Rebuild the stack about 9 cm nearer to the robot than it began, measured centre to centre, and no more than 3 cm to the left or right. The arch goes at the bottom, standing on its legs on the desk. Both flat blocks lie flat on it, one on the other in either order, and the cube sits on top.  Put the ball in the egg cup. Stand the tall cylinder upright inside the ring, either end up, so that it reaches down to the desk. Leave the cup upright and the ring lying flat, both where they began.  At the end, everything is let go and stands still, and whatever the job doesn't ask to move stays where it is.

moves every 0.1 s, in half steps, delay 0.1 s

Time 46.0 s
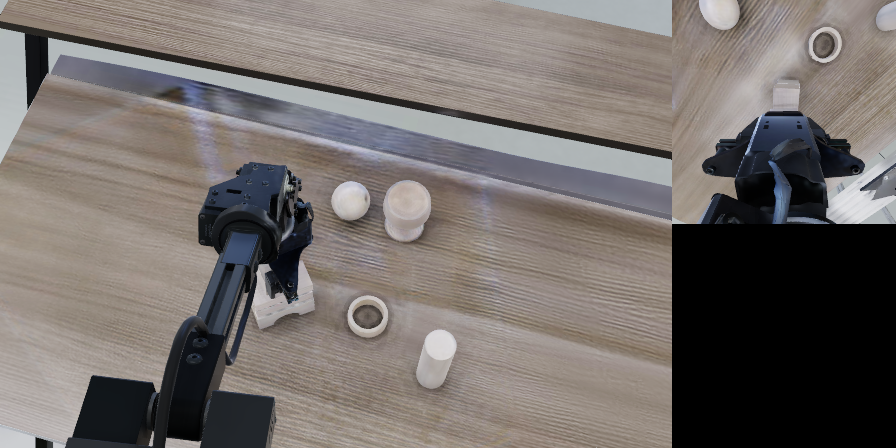C563 R485694332500600499459501591028

R506506500
R506500500
R506500500
R506500500
R506500500
R506500500
R504500499
hold
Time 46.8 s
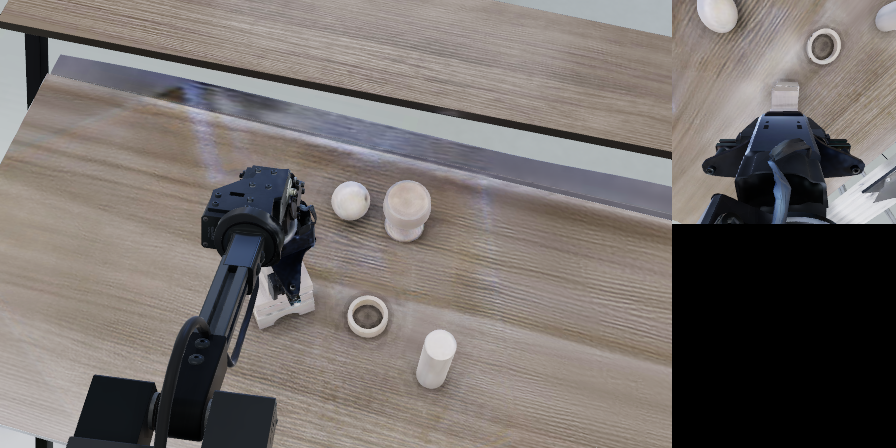C563 R486695332500600499460500592028

hold
hold
R500506500
R500512500
R500516500
R500512500
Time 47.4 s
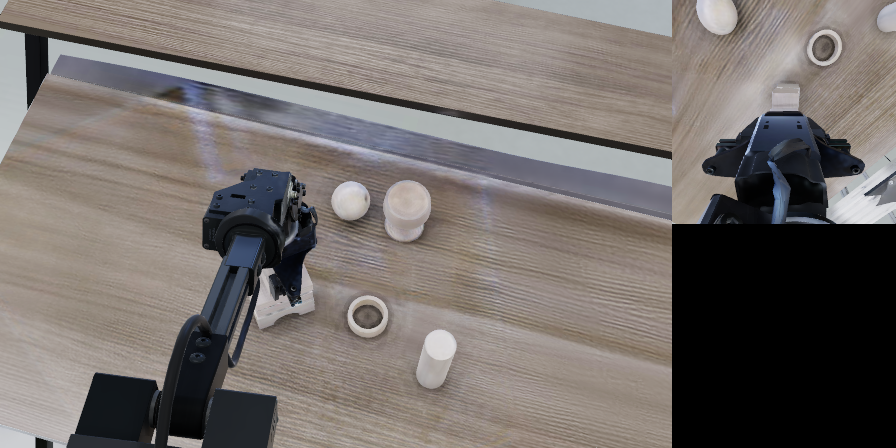C563 R486697332500600500460500592028

R501508498500500500524
R499502497500500500524
R501500498500502500520
hold
hold
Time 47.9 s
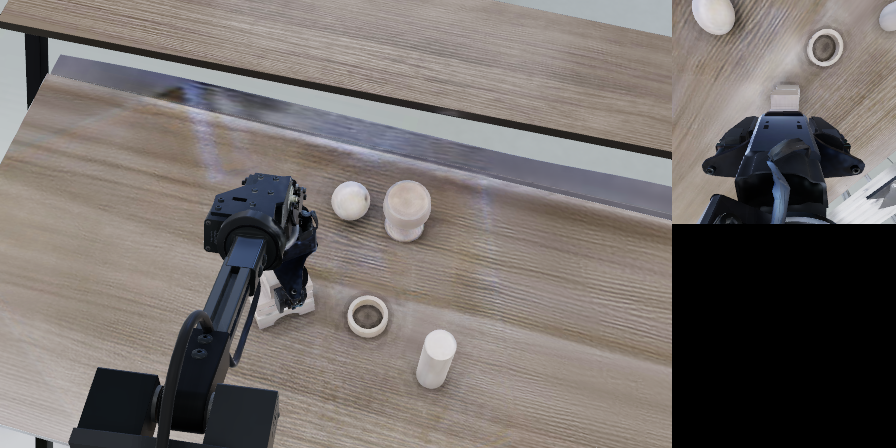C563 R486697332500600500461500592050

hold
R501480504
R501462509
R501454509
R501450509
R512446519502498501500
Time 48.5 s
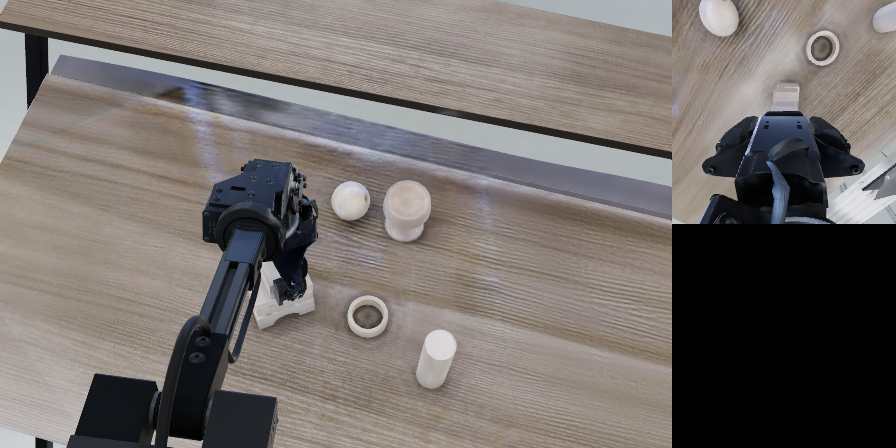C563 R486691333500600499461501592050

R522440532
R535472549
R541508558500496500500
R534528547496496501500
R533534544
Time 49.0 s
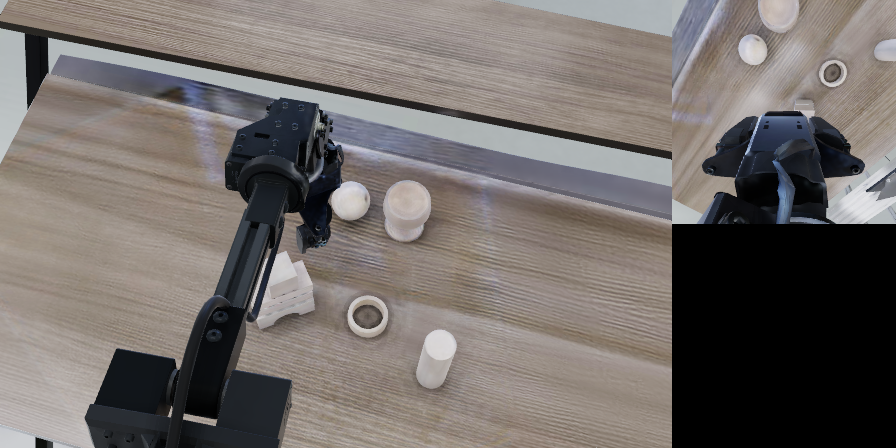C563 R493686344500600501461499592050

R535534549
R532532541
R529536538
R527534542496496501500
R519526530496496501500
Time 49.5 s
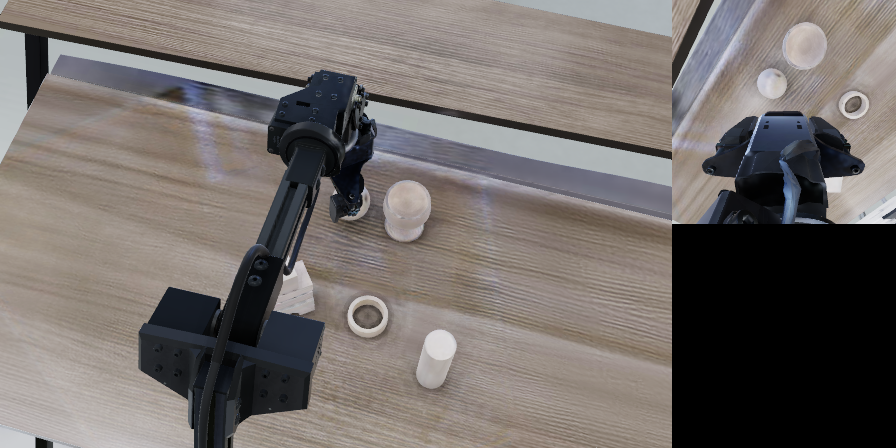C563 R500692356501600502460499592050

R515528523
R514522520497496501500
R514520520
R510522512
R506522507497496501500
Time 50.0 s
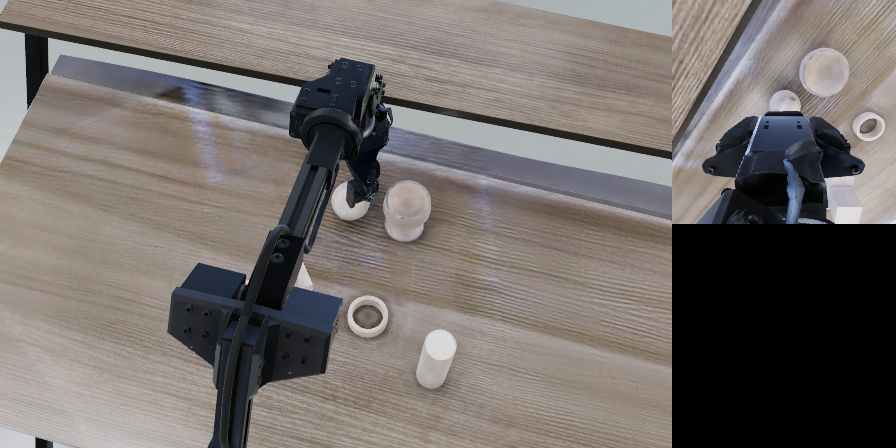C563 R504698360500600500460500592050

R503516503
R502510505
R502510501
R499512497
R499514496
